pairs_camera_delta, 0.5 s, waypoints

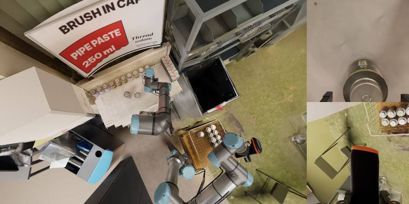R 585 319 803, 67 43 61, -4 -79 61, 40. L -22 -222 1316, 2 4 100, -98 -19 3, 88. Camera 1365, -1 -16 -99

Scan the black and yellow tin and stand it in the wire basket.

R: position x=+0 y=+0 z=+0 grip=-39 | L: position x=-1 y=+8 z=+39 rotation rx=-6.7 ry=-1.3 rz=+0.3
